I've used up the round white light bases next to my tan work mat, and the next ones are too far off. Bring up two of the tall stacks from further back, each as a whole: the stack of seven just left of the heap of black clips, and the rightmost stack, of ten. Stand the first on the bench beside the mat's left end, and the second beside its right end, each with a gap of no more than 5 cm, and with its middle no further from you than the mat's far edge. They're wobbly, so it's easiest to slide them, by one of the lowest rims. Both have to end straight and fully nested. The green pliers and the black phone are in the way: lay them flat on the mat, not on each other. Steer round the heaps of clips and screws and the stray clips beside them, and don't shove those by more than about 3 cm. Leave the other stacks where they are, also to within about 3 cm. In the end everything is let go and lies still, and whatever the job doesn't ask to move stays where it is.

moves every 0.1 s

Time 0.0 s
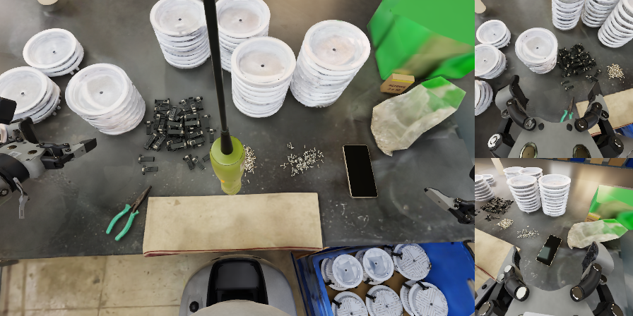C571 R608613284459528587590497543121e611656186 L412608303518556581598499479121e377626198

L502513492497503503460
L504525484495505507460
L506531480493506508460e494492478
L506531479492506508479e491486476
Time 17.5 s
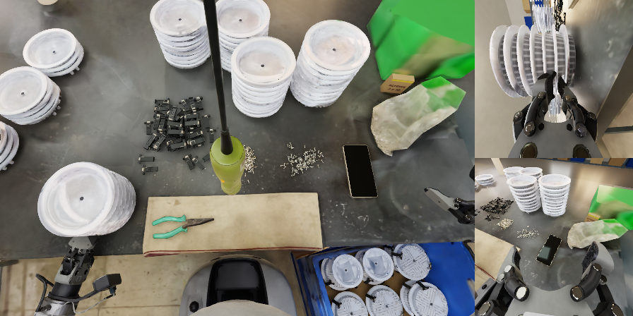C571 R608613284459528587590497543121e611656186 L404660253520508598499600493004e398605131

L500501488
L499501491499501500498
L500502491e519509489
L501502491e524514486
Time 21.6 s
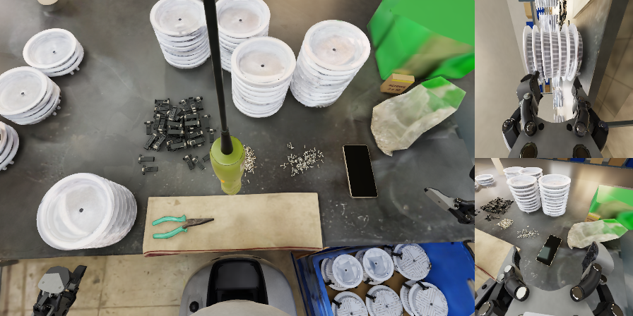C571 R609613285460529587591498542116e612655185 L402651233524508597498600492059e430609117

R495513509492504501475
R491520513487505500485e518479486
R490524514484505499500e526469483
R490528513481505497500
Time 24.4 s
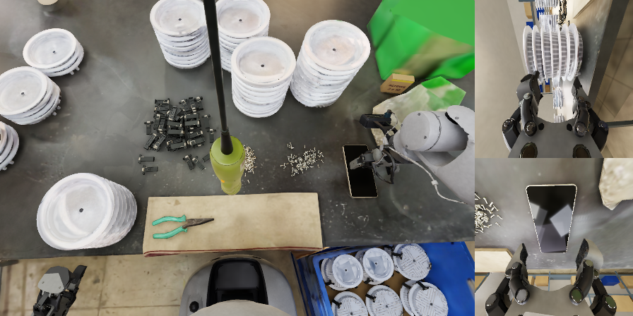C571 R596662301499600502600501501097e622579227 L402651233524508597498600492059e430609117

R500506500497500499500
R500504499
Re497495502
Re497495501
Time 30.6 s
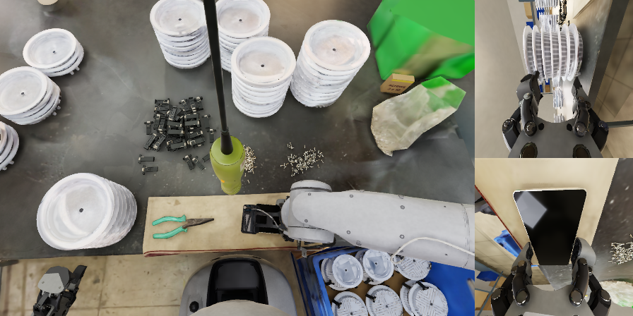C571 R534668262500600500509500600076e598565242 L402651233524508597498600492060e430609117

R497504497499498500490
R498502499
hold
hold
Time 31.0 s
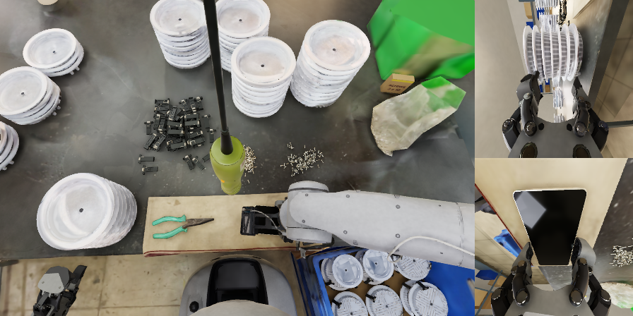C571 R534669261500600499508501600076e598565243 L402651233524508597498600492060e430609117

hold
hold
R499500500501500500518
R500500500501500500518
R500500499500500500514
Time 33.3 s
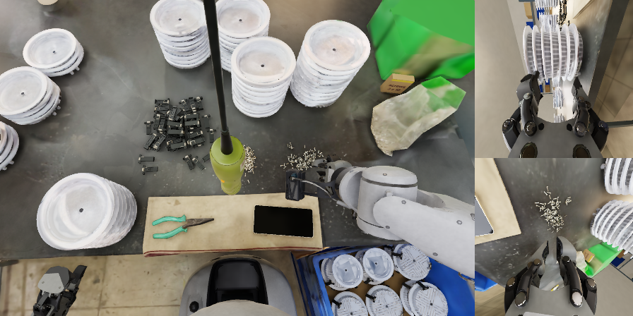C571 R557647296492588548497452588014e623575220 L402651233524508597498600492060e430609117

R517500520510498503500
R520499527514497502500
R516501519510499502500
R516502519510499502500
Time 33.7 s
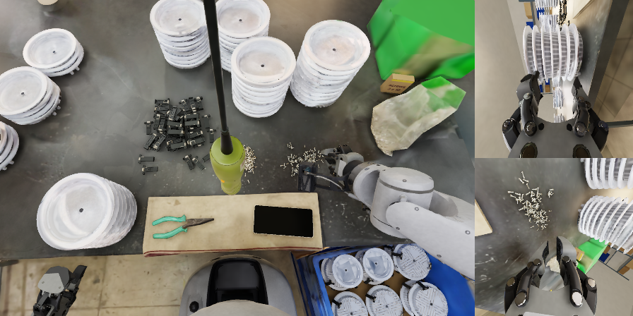C571 R563646306488577562495437578014e629583215 L402651233524508597498600492060e430609117

R518501526515497502500
R516504518510499502500
R516506518509499502500
R517503527515497502500
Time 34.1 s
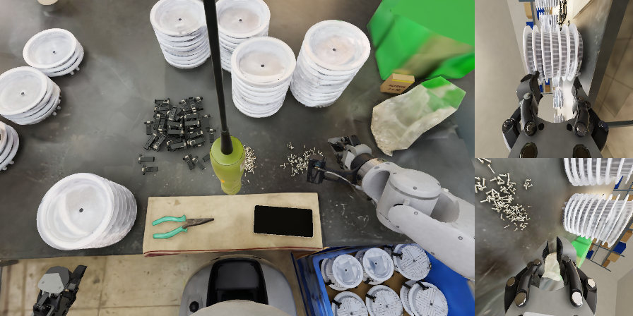C571 R568645316482563576494422563014e632591211 L402651233524508597498600492060e430609117

R515506518509499502500
R514509517509499502500
R515505527515497502500
R514510517508499501500
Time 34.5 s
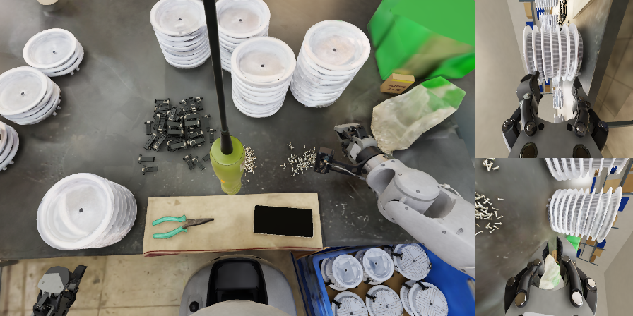C571 R574646326478548585495412548014e632594211 L402651233524508597498600492060e430609117

R513511518509498500500
R511507525515496501500
R512513517508499500500
R507515513506499499500
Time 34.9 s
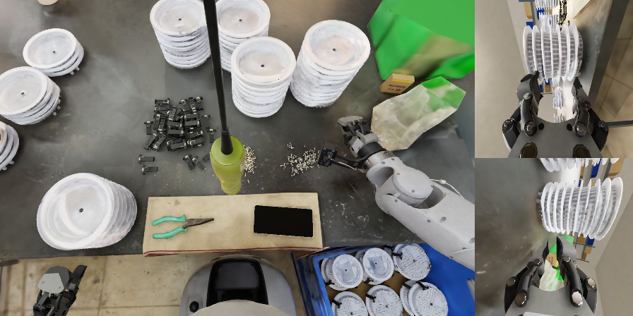C571 R578648334475532591496405532014e631594215 L402651233524508597498600492060e430609117

R503509516509497500500
R504512515507498500500
R503510512506498500500
R501508507503499500500
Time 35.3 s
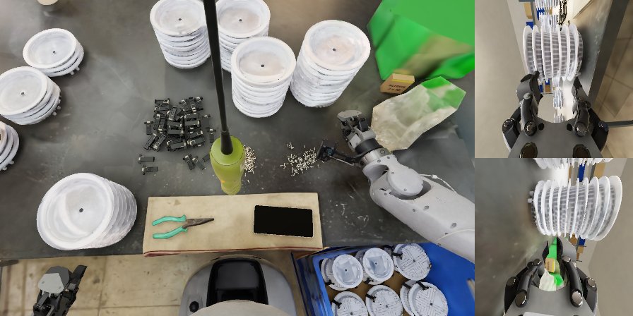C571 R579650340472522593496402522014e628594222 L402651233524508597498600492060e430609117

R501508505502499499500
R499505506504499500500
R499506506504499500500
R498507505
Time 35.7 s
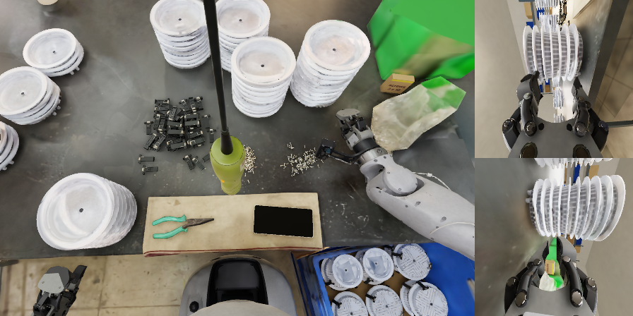C571 R579652342471517594497401517014e627595226 L402651233524508597498600492060e430609117

R499506504502499500500
R499504504503499500500
R499506504502499500500
R499504503
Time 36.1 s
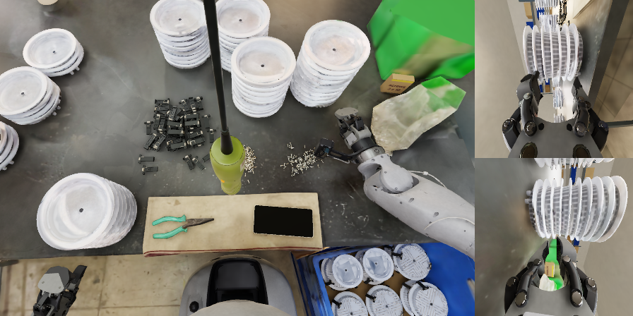C571 R579653344469513594497401513014e625596228 L402651233524508597498600492060e430609117

R499503501
hold
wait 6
R497503511
R495505519
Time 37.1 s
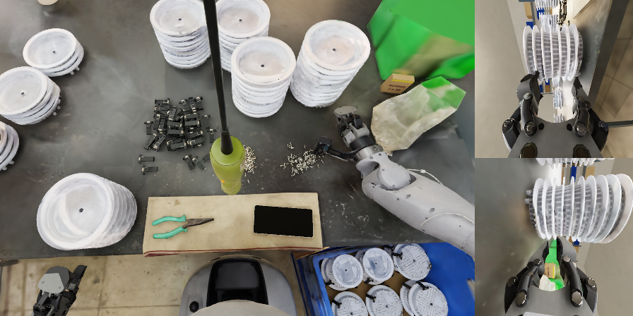C571 R578654347470513594497401513014e624596231 L402651233524508597498600492060e430609117

R492505519
R493505515
R495504512
R496503509
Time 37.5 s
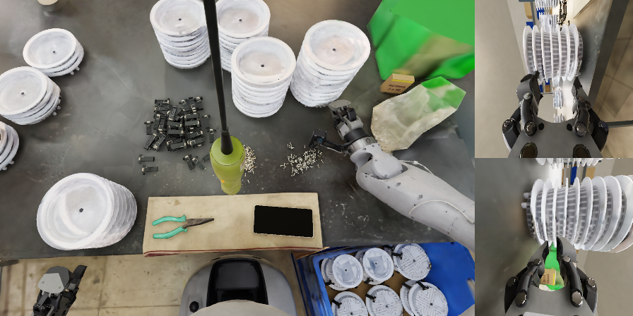C571 R576655353470513594497401513014e620597237 L402651233524508597498600492060e430609117

R497501508
R497500506
R497500505
R497501505
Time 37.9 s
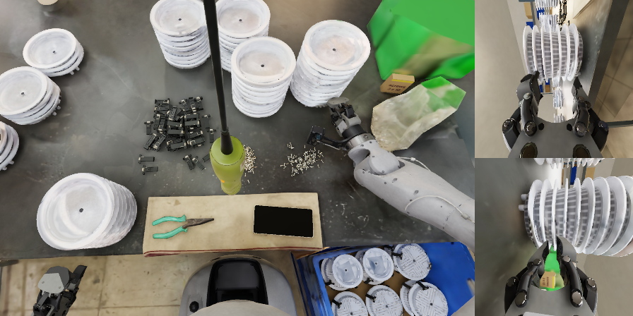C571 R575655355469513594497401513014e618597239 L402651233524508597498600492060e430609117

R498501506e493497508
R498501505e493496508
R498500503
R499498502501500499486
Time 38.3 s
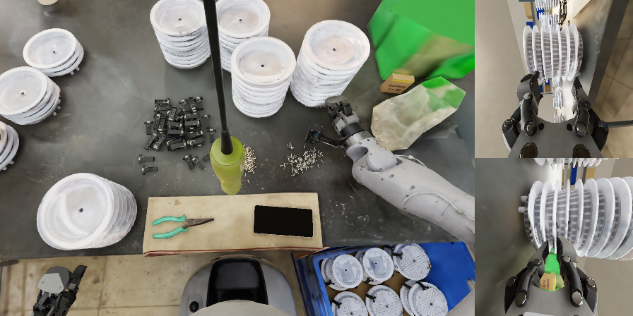C571 R574656357469513594497401513009e616597241 L402651233524508597498600492060e430609117

R501498501501500499486
hold
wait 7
R502502494
R505504489
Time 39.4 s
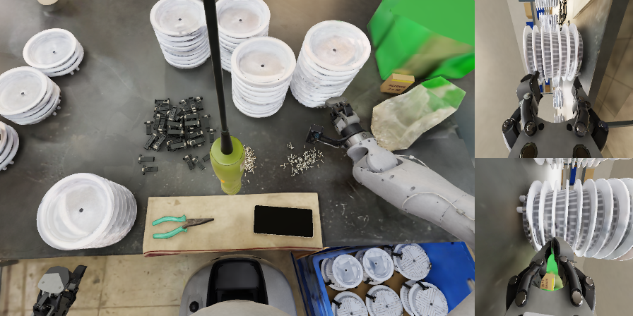C571 R574655356469513594496401512004e617596240 L402651233524508597498600492060e430609117

R510503479
R513503471
R516503466
R517503465
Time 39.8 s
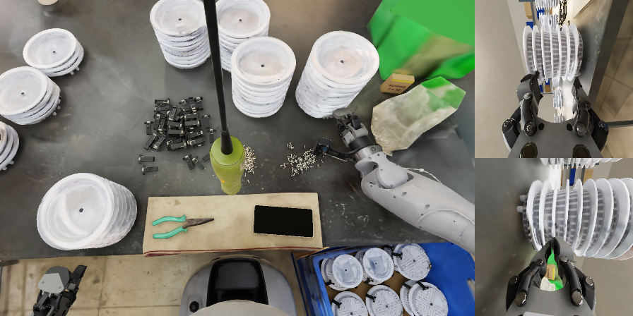C571 R579656345469512594495401511004e623595231 L402651233524508597498600492060e430609117

R515503469
R515503469
R515502467
R515502468
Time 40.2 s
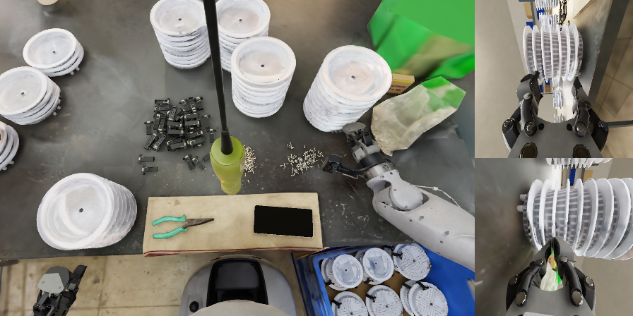C571 R584656334468512594495401511004e629596220 L402651233524508597498600492060e430609117

R515502468
R515502466
R513502467499500502497
R513501467500501503497
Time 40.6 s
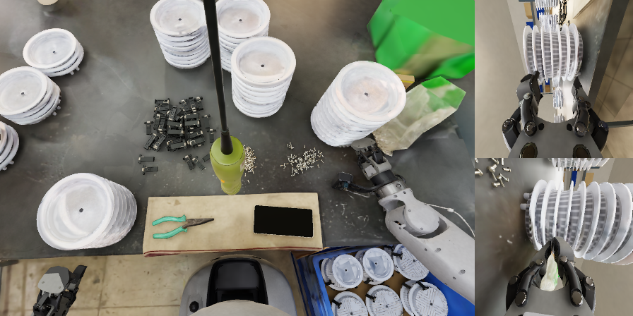C571 R590656319467514593493401513004e634611195 L402651233524508597498600492060e430609117

R514499466501502504497e487547436
R514499467501502504497
R512500466
R510500464
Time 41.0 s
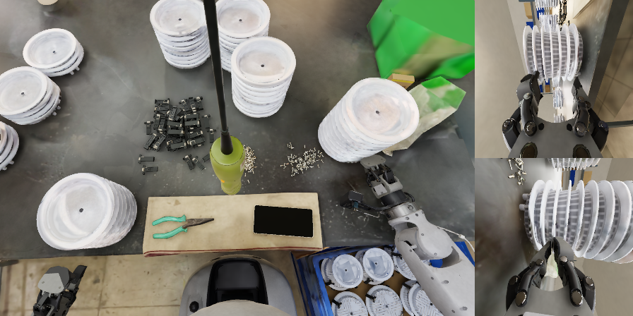C571 R594656306467512594496401512004e629624173 L402651233524508597498600492060e430609117

R508501466
R507501466499500500497
R505501464
R505502465
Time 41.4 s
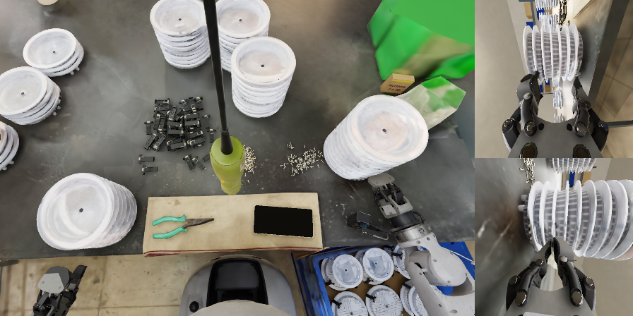C571 R597656292467512594496401512004e623624158 L402651233524508597498600492060e430609117

R503503464
R501503463499500500498
R499503465
R497502465499499500498
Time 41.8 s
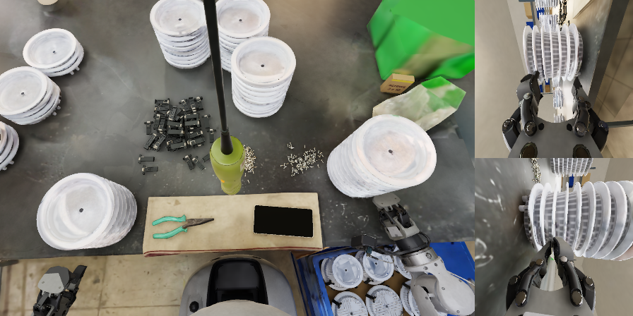C571 R597656280467512593496401512004e616622147 L402651233524508597498600492060e430609117

R495502463
R495503465e468497471
R494503469e466502474
R495502474
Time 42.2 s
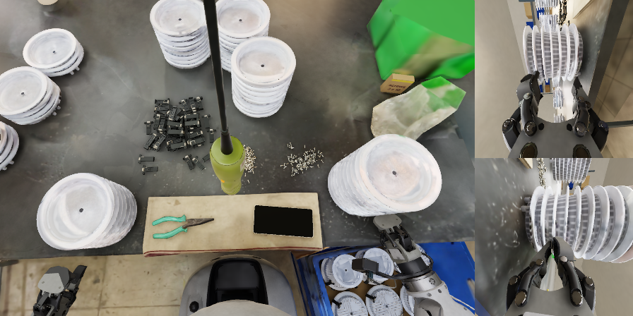C571 R595656267465513593495401512004e605619136 L402651233524508597498600492060e430609117

R495501479500500501498
R494502482e476503487
R495502487e477509490
R497501490
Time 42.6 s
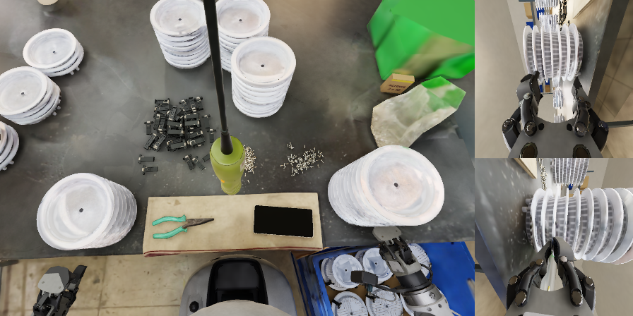C571 R593656260465512593496401511004e595620130 L402651233524508597498600492060e430609117

R497501491
R496501492e484506495
R496501493e483509495
R497501494499499500498
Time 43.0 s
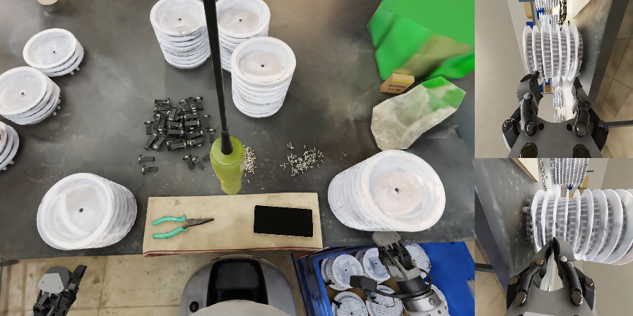C571 R592656257465512593496401512004e590622128 L402651233524508597498600492060e430609117

R497501494
R497501494e487505497
R497501494e485508497
R498500497
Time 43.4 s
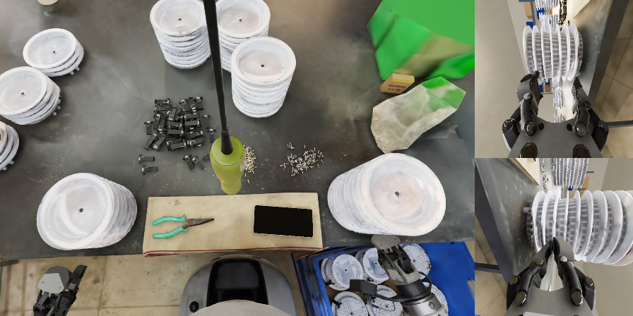C571 R592656255465512593497401512004e586623127 L402651233524508597498600492060e430609117

hold
hold
hold
R500499500500499499514
R500497500500499499512
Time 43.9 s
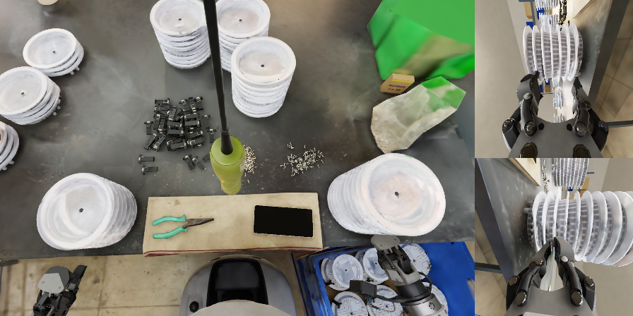C571 R591656255464513593496401512010e585623127 L402651233524508597498600492060e430609117

R503497492500500500508
R506498483e483498495
R509495480e478497494
R511491482
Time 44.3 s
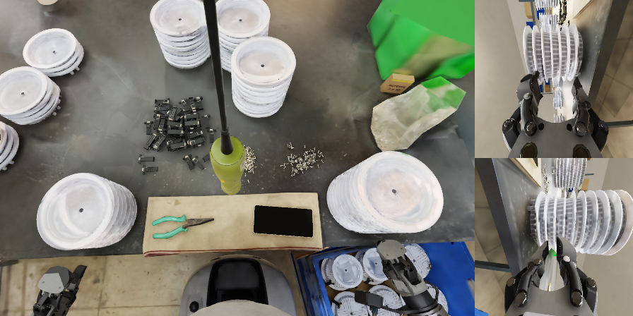C571 R593655249464513592496401512014e580622125 L402651233524508597498600492060e430609117

R509491485
R507483487500501499540
R506475488500501499540e480498496
R503483493500500499533e483504499
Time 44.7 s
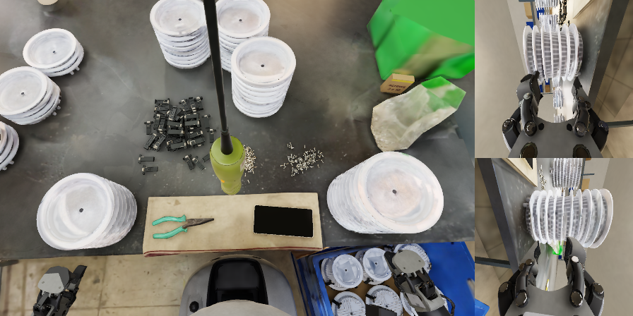C571 R595648243464514592496401513051e575619123 L402651233524508597498600492060e430609117

R504492499502501500513
R501497500
R501498500
hold
